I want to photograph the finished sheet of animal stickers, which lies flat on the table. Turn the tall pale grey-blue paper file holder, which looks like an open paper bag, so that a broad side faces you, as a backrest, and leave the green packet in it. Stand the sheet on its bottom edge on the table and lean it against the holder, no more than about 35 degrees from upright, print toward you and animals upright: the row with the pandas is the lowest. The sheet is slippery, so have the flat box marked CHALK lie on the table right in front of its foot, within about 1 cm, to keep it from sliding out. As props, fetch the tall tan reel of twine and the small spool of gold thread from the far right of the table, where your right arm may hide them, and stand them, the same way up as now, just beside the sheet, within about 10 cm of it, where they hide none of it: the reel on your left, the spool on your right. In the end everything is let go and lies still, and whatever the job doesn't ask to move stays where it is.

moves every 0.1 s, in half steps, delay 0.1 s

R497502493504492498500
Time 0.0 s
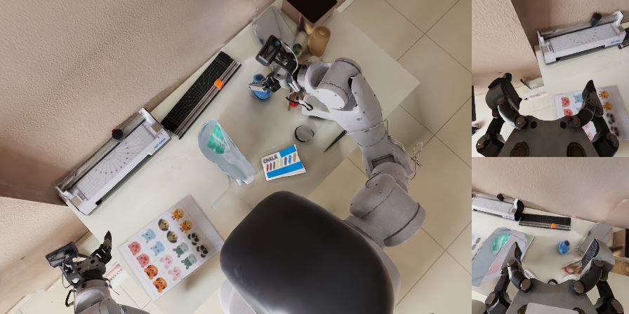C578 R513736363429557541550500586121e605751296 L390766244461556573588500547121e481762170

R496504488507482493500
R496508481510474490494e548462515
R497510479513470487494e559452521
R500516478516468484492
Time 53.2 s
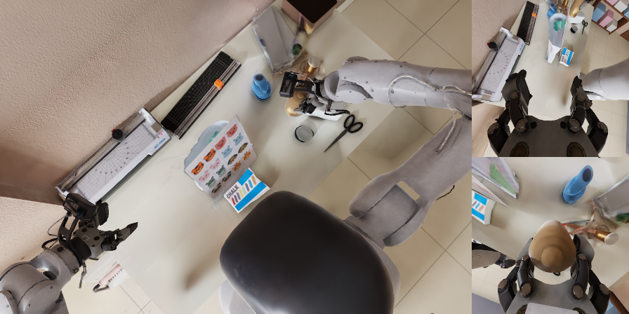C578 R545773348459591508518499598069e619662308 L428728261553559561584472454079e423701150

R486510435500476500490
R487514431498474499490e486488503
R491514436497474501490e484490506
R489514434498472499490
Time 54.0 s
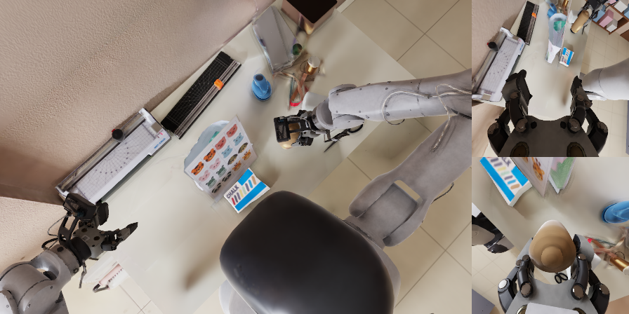C578 R539778323459591493481499598069e616663311 L428728261553559561584472454079e423701150

R471510436497480501490e485516521
R465508438497486501490e484520523
R461510440500490500490
R457510432497490501490
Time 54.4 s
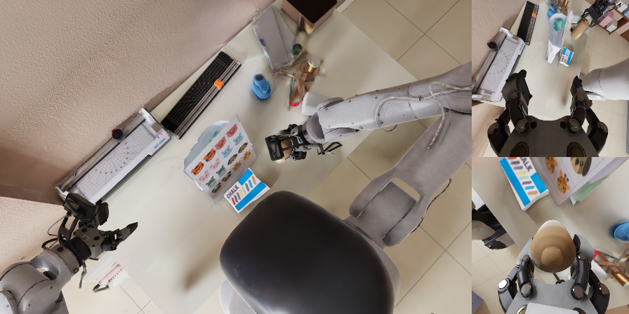C578 R532780311460591489471498596069e615668315 L428728261553559561584472454079e423701150

R469506453497494501490
R465504455496494502490
R456506451499494502490
R448506438497492501490e450534538
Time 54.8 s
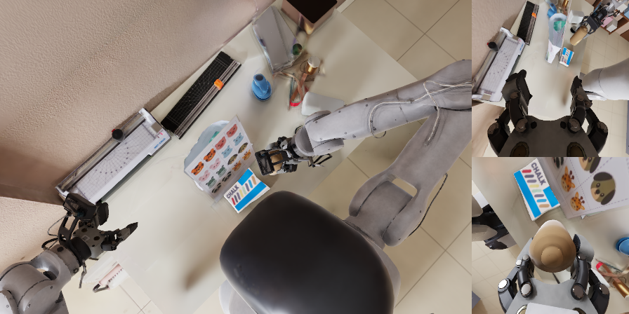C578 R524781302461591488467498594069e612676320 L428728261553559561584472454079e423701150

R465506452496492499490e448508530
R469508453498492499490
R457506449500494500490
R451506437498490499490
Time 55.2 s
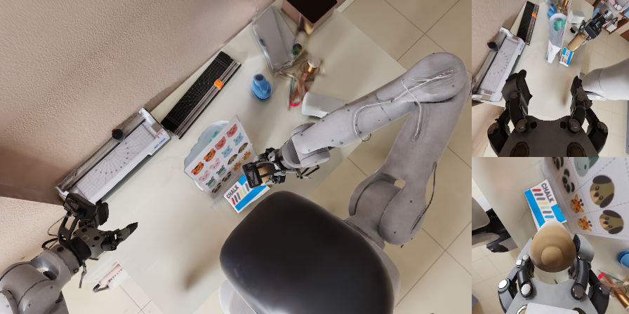C578 R515782293460591486464499593069e601679326 L428728261553559561584472454079e423701150

R467506453498492499490
R466506458
R457504454
R449504444e416524513
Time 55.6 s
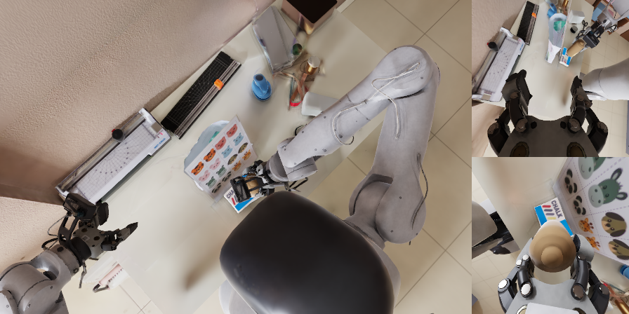C578 R507783284461591485462499593069e585679330 L428728261553559561584472454079e423701150

R465504459e446524509
R465504459
R455504455
R448502445
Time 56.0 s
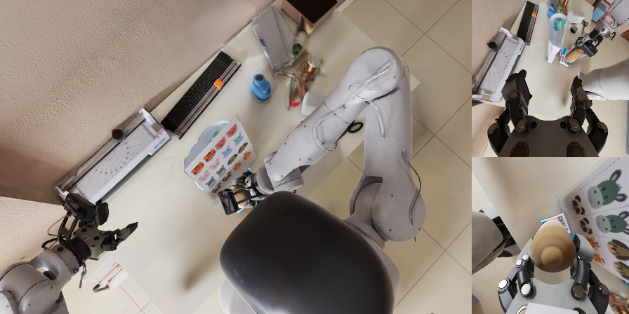C578 R498783275461591485462499593069e572683331 L428728261553559561584472454079e423701150

R463502458
R462502460
R453506456e437534489
R444504447e431538484
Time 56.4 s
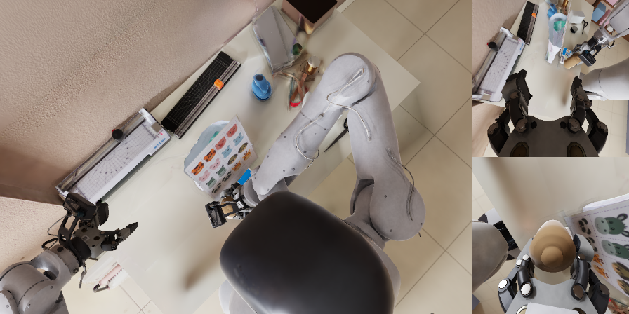C578 R489784267461591485462499592069e558687329 L428728261553559561584472454079e423701150

R441510452
R438516460
R439518468
R453514473
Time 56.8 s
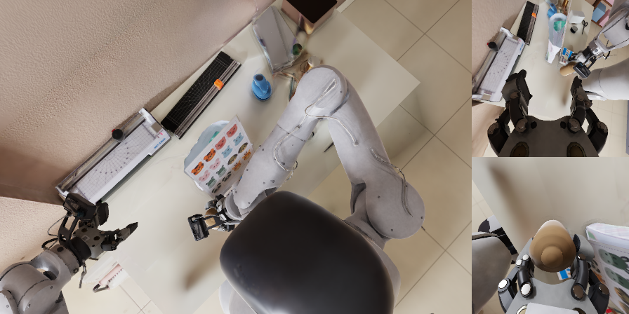C578 R477786260461591484461500592069e546693326 L428728261553559561584472454079e423701150

R468520483
R478526490
R483526493e487528491
R486522495e490526493
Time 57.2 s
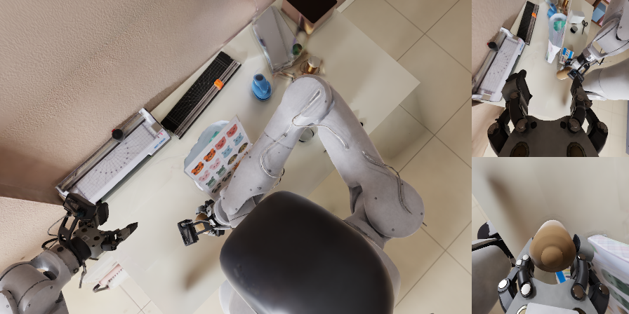C578 R472791258461591484461499592069e540697323 L428728261553559561584472454079e423701150

R489516495
R489512495
R492510494
R492510494
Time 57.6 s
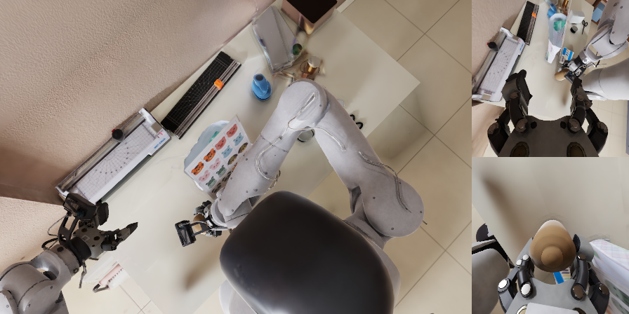C578 R470793257461591484461500592069e539700322 L428728261553559561584472454079e423701150

R491510496
R492512497
R495508497
R499504497
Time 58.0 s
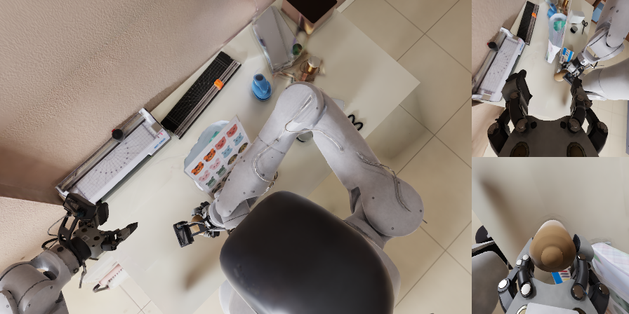C578 R469795257461591484461500592069e538701321 L428728261553559561584472454079e423701150

R498502499
hold
hold
R498502499500500500504
R500500500
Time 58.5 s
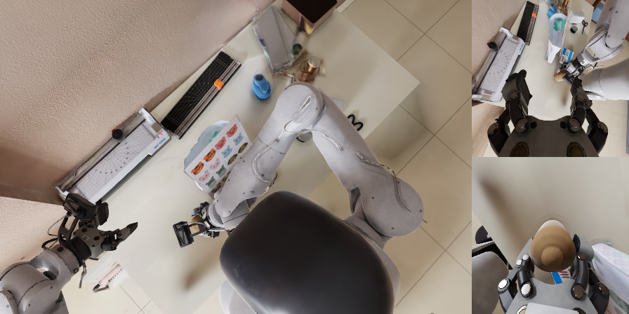C578 R469795256461591484461500592069e537701321 L428728261553559561584472454079e423701150

R500500500500500500521
R500500500500500500521
R510470500500500500523
R520442499500500500512
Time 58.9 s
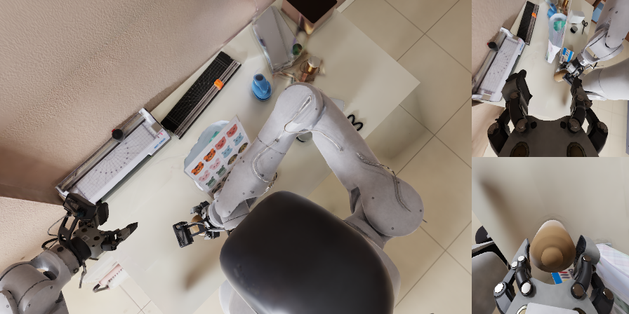C578 R470794256462591484461500592092e539699321 L428728261553559561584472454079e423701150

R523412501500500500506
R527396504
R512430503e530474516
R501474503e514500507
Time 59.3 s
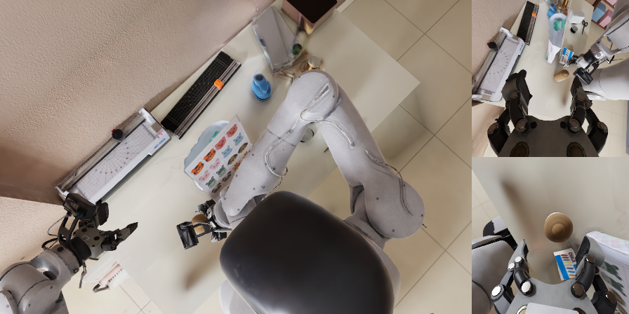C578 R474777256462591484461500592098e543692324 L428728261553559561584472454079e423701150

hold
hold
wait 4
R524500519
R546498536
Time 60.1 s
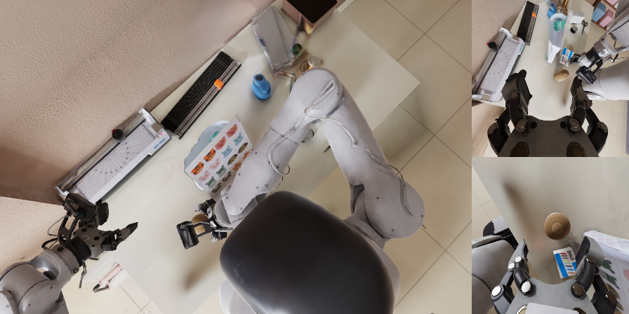C578 R476777257462591484461500592098e547692326 L428728261553559561584472454079e423701150

R555498547
R556498550
R557498551
R540498537e566502516
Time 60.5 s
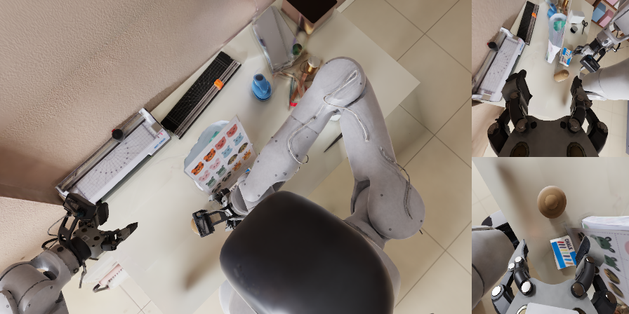C578 R488777266462591484460500592098e560690330 L428728261553559561584472454079e423701150

R537498538e571508512
R546500543499502502500
R554502552
R537500538
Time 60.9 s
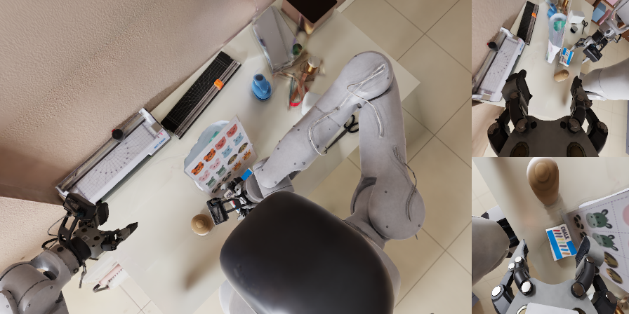C578 R496777274461591484461500592098e576690332 L428728261553559561584472454079e423701150

R536498539499506502495
R543500546499506502495
R551500556499508502500
R531500536e571514485
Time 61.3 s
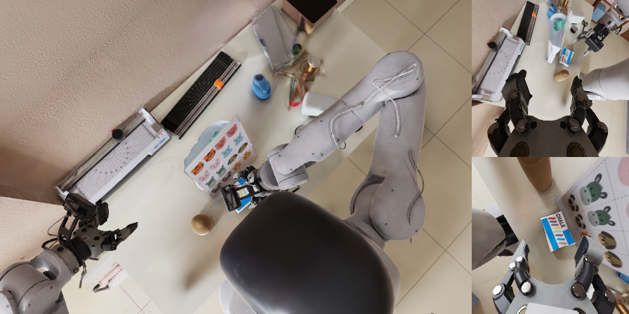C578 R505777282460590484463500593093e592690330 L428728261553559561584472454079e423701150

R529500536499506502500e572520479
R541500543499504502500
R551502556499508502500
R532500539499506502500
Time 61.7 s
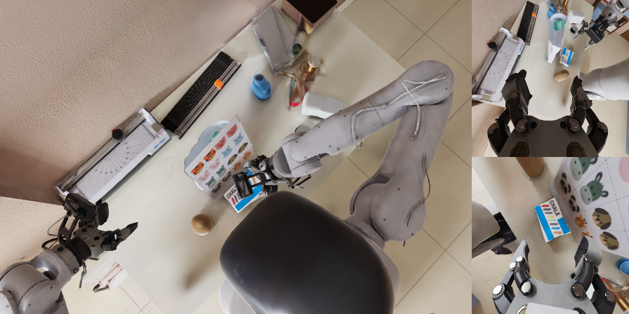C578 R513778291459590485465500594093e609694324 L428728261553559561584472454079e423701150

R532500539499508502493
R542500548501506503493
R549500560501508503500
R531500543499508502500
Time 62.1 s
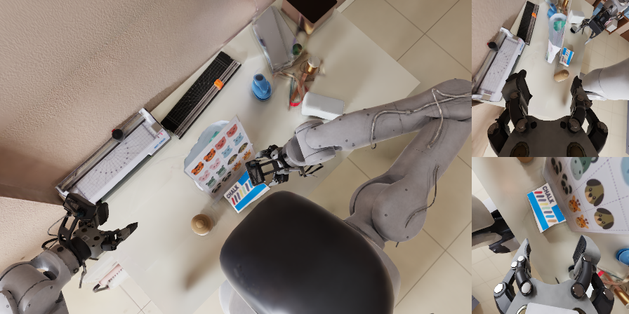C578 R521778299458590486467500594087e624699314 L428728261553559561584472454079e423701150

R530500545499508502500
R540498551501506503500
R545498565501510503500
R528498544499506502500e524504468
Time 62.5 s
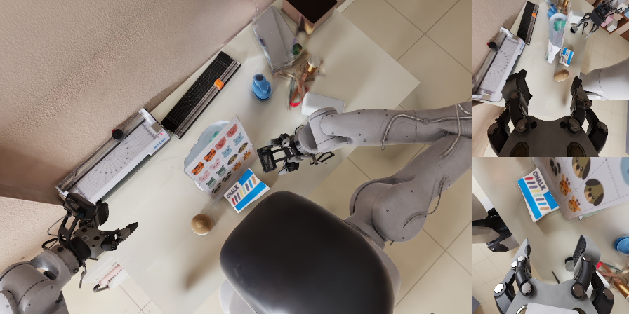C578 R529778308457589486470500595087e633703304 L428728261553559561584472454079e423701150

R528498544502506501493e518498474
R541500547500504500493
R548500561499508502500
R530500542499506502500
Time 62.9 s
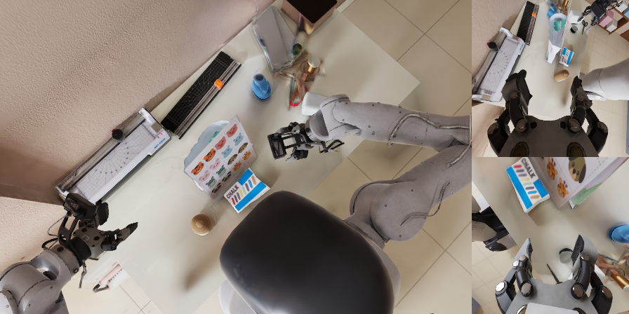C578 R536777317456589488473500596080e638705297 L428728261553559561584472454079e423701150

R527498542501512503500
R533496551501516503500
R541496564501520503500
R529496546501514503500
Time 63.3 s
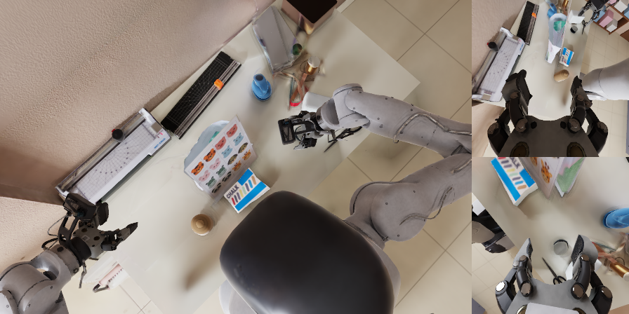C578 R543777326453588492482499598080e640706292 L428728261553559561584472454079e423701150

R529494546501514503500e508490488
R532492556499516504500e507488490
R542498563501518503500
R528498544501512503500
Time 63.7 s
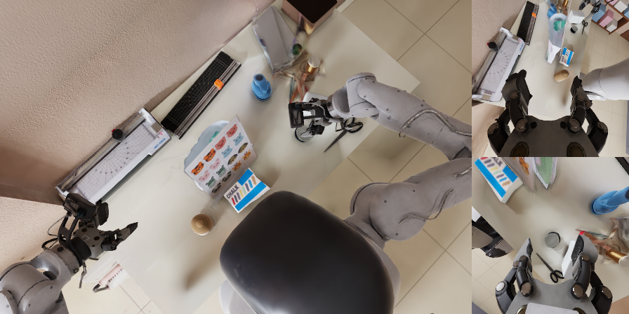C578 R549776337451587497493499600080e642705289 L428728261553559561584472454079e423701150

R527496545501514503500
R531492557501516503500
R536490568501518503500
R522492546501512503500
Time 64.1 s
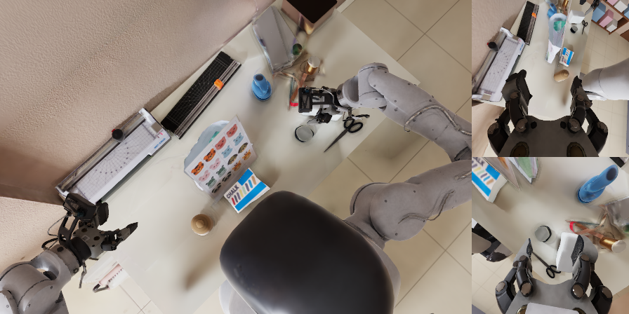C578 R556775347450586503503499600080e642705288 L428728261553559561584472454079e423701150

R522494546501512503500e500486507
R528492555502516504500e498484511
R540496566502518501500
R525498541499512502500
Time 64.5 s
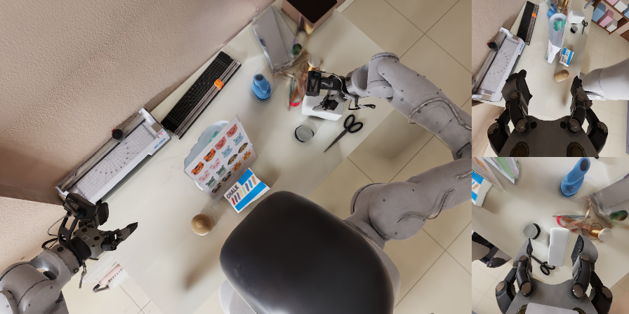C578 R561774358449585509514498599080e642704290 L428728261553559561584472454079e423701150

R521500543501512503500
R528502555501516503500
R535506565501518503500
R520502542501512503500
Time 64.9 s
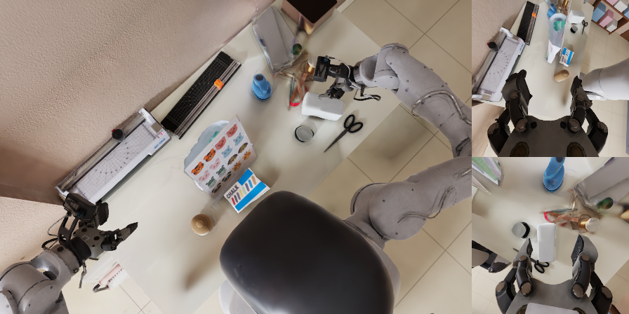C578 R567774368448584514524498597080e641704292 L428728261553559561584472454079e423701150

R521508541501512503500
R526514554501516503500
R533518561501518503500e485486529
R521512543501510503500e489486524
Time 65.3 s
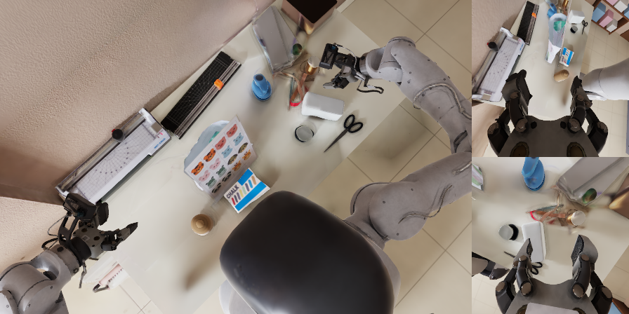C578 R572776378448583520535499594080e639703295 L428728261553559561584472454079e423701150

R522516532498508499500
R517514531499510502500
R516512530499508502500
R515510525500506500500
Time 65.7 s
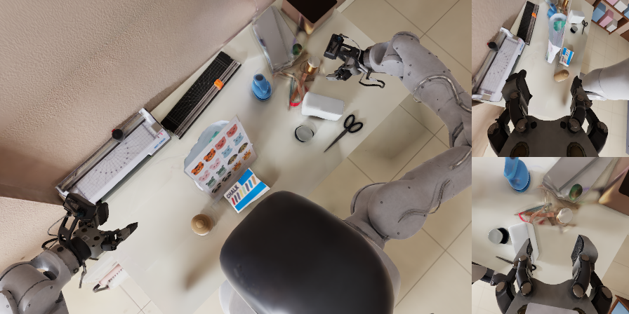C578 R577779385449583523540499591080e637702299 L428728261553559561584472454079e423701150

R509508518500506500500
R507508514
R505506513502504501500
R505504511
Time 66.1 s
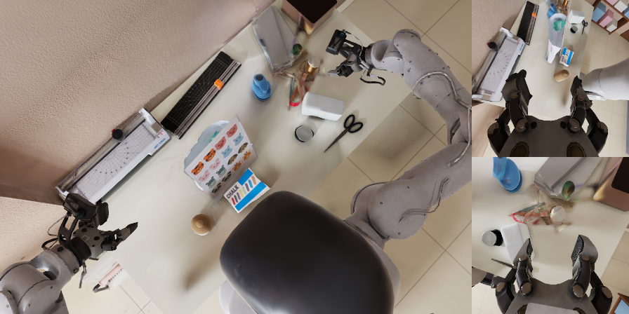C578 R578780388449582525544499590080e636701300 L428728261553559561584472454079e423701150

R506506509500502500500
R505506511499502502500
R505506511499502502500
R504504508
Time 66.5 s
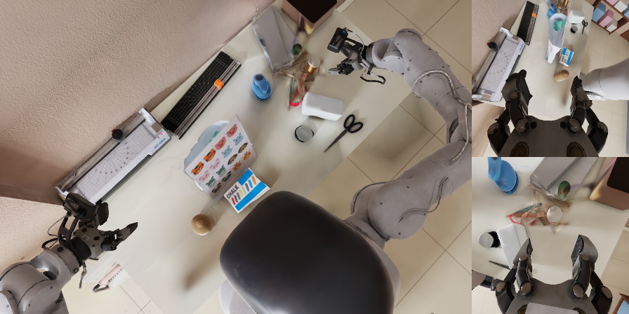C578 R580781390449582526545499589080e635701301 L428728261553559561584472454079e423701150

hold
hold
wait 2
R486520507
R474540514
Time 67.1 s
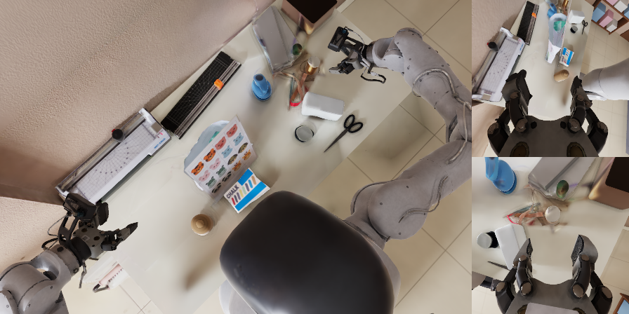C578 R579782391449582527546500589080e633701304 L428728261553559561584472454079e423701150

R466554518
R468556519
R470552516
R482534509
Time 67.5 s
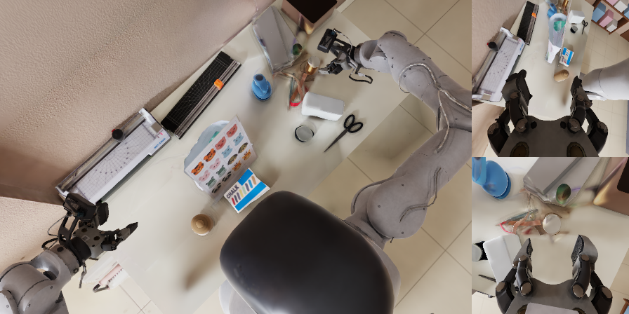C578 R572792395448581527546500589080e627700312 L428728261553559561584472454079e423701150

R486528507
R486528510
R486528507
R488522507
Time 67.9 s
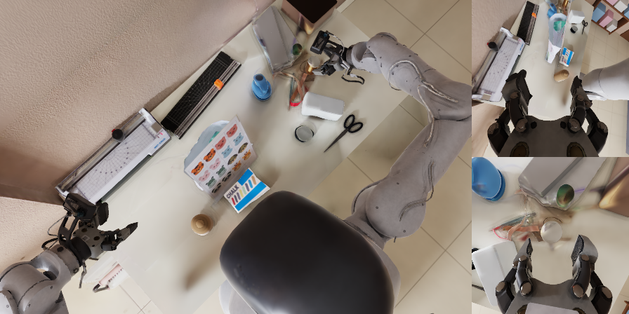C578 R569797396449582526545500589080e621700317 L428728261553559561584472454079e423701150

R491518506
R492514504
R495512504
R495512504
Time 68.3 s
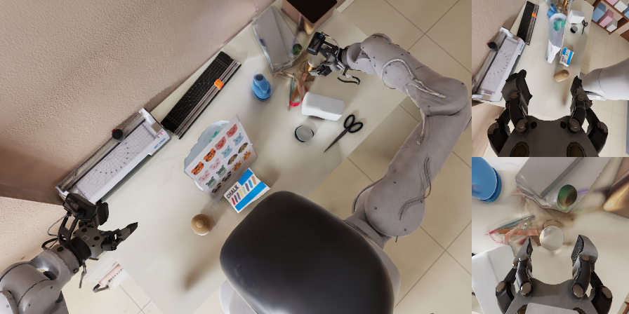C578 R567800397449582526545500589080e618701319 L428728261553559561584472454079e423701150

R495512504
R495510504
R496508502
R499504502501502498460
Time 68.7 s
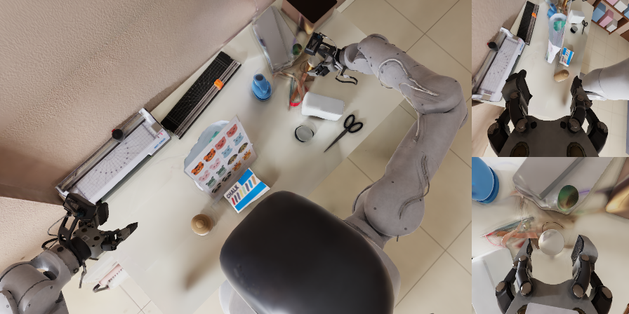C578 R566802398449582526545500589080e616701321 L428728261553559561584472454079e423701150

R502502501501502498460
R498500499500500500460
R499498502500500500467
R499498502500500500473
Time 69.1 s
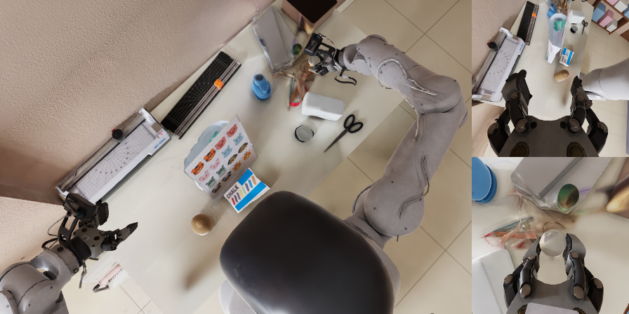C578 R566802398450582527546499589043e616701320 L428728261553559561584472454079e423701150

R500498500500500500473
R500500500500500500473
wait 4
R499472497
R499444494
R493408496
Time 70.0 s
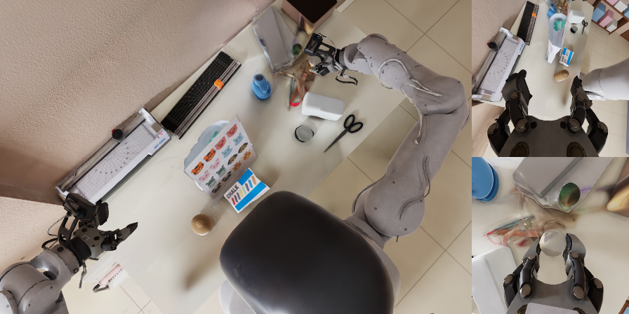C578 R567798397451583526545499589043e620701318 L428728261553559561584472454079e423701150

R491390489
R480402472503496507490
R473424455503490507490
R470458441501484503490
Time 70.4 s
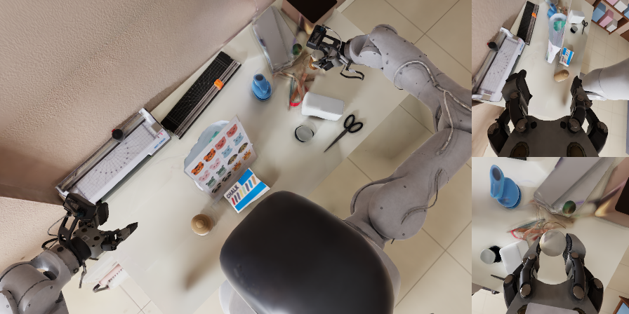C578 R564781390449583524542500591043e629700309 L428728261553559561584472454079e423701150

R466478436502482501490
R470492438502482501490
R471496439501482503490
R471498436499482502490e512492486
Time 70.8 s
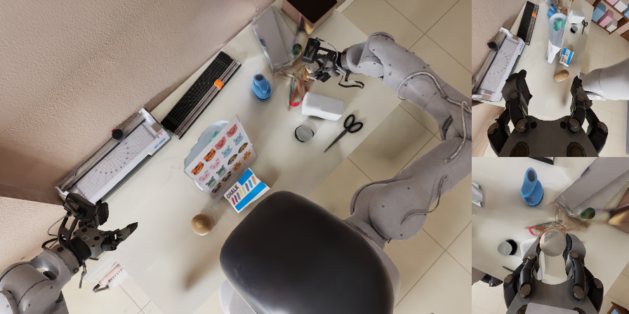C578 R557778378446582517529499596043e634701303 L428728261553559561584472454079e423701150

R468500433500482500490e511490488
R481504453498488499490
R481504453500488500490
R473502443500484500490
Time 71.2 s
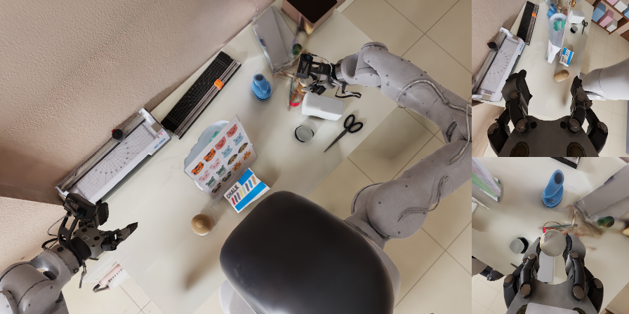C578 R552778367444582512519499598043e636701301 L428728261553559561584472454079e423701150

R467502431499482502490
R481502453500488500490
R481506453500488500490
R474508442500484500490
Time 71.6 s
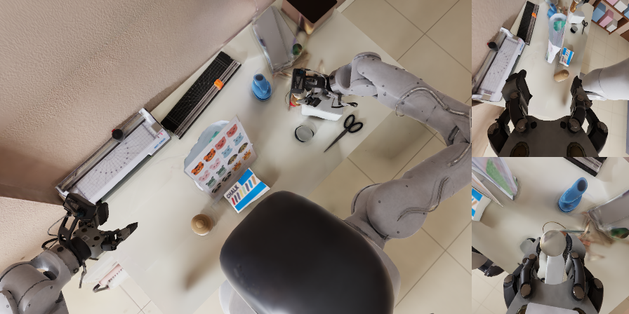C578 R547779356443582506509499600043e637701300 L428728261553559561584472454079e423701150

R468508430498482499490
R480506458498490499490
R480516462500488500490
R472526452500484500490
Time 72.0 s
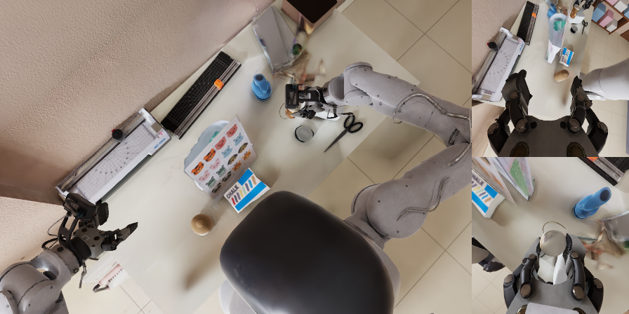C578 R541780347443582501499498600043e636700300 L428728261553559561584472454079e423701150

R465530438498480499490
R467538446498480499490
R466548450498480499490
R470550455498482499490
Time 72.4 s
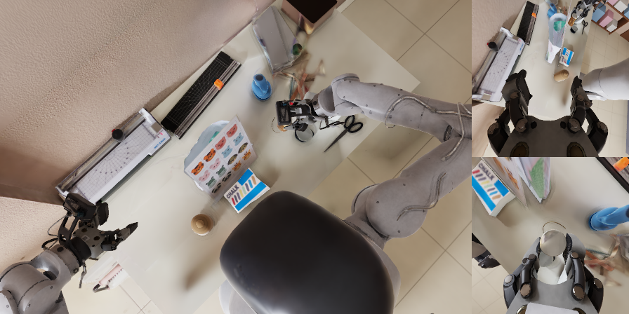C578 R534787336443582492485499599043e633700305 L428728261553559561584472454079e423701150

R480536469498488499490
R489534480498492499490
R490534486
R493534486501496498490
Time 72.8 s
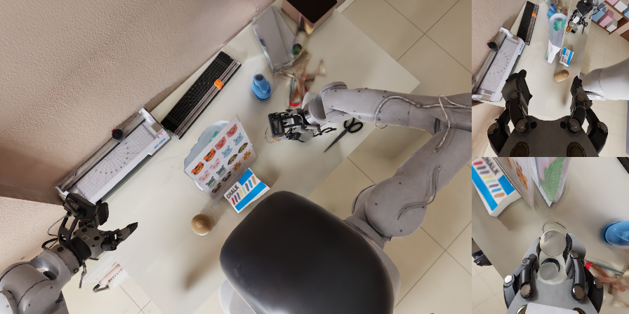C578 R530794331444582488479500598043e628700311 L428728261553559561584472454079e423701150

R493528488
R497522491498496499490
R497518493
R497516493
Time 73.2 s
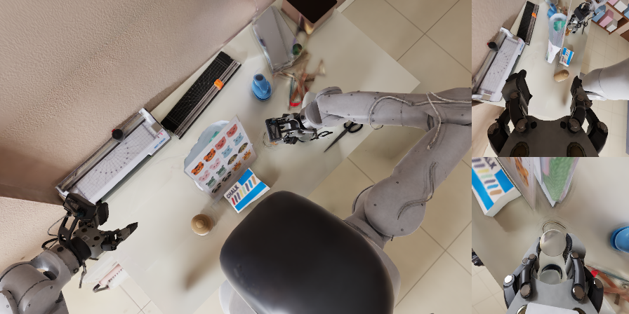C578 R529799329444582487476500597043e625700313 L428728261553559561584472454079e423701150

R497514493500498500490
R499514494
R499514497
R498512496501498498490
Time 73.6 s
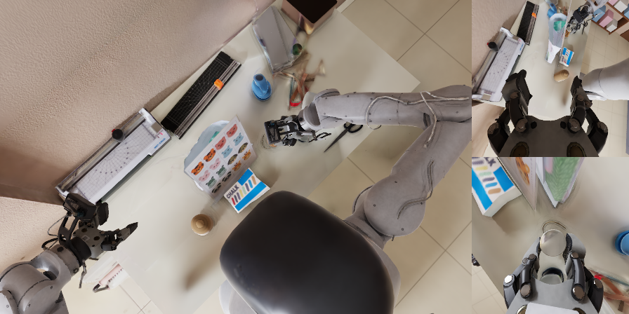C578 R529801328444582486475500597043e623701315 L428728261553559561584472454079e423701150

R499508497
R500504500
hold
hold
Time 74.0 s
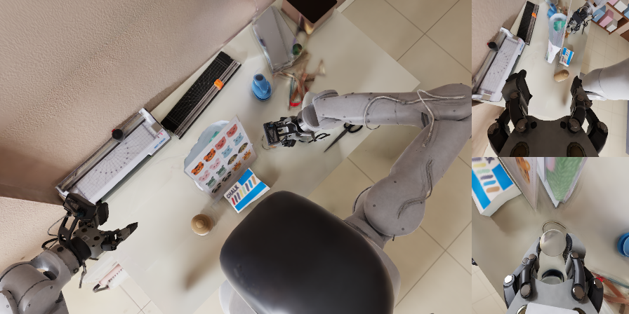C578 R528802328445582486474499597043e622701316 L428728261553559561584472454079e423701150

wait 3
R500500500500500500517
R500500500500500500517
R510476507500504500525
R518452512500506500514
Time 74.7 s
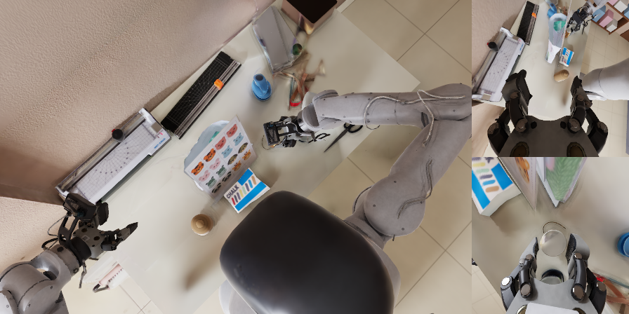C578 R529801328446583486475500597063e625701313 L428728261553559561584472454079e423701150

R524422529501510503507
R532404539501514503500
R535406555502516504500
R534416564503514502500
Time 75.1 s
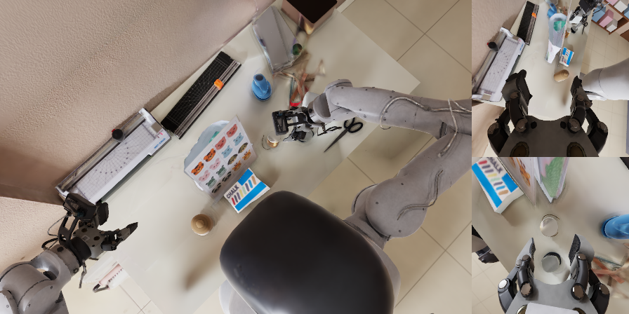C578 R536785334444582489482501598069e633700305 L428728261553559561584472454079e423701150

R535428577503514502500
R536432585503514502500
R540436590502516501500
R539436589502514501500e499486502
